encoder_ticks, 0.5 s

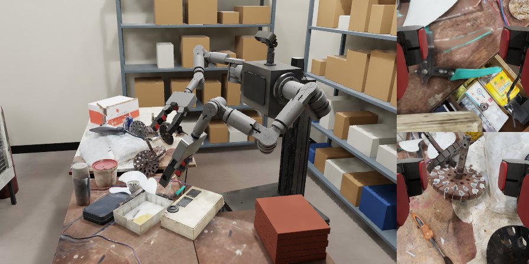R joints 5 30 129 122 -22 -30 -67, 568 -227 193, 68 44 -58, 50 -86 -7, 106. L joints -139 -80 137 -84 -44 82 2, 624 166 75, 31 -38 -87, -80 -60 -2, 106. Camera 1026 1679 889, -32 -88 -34, -94 34 0
2105,2394,3521,3439,1796,1705,1290,106,461,1140,3605,1090,1552,2985,2070,106

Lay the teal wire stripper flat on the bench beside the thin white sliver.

1943,2387,3470,3437,1431,1543,1461,106,478,1137,3607,1099,1561,2964,2083,64
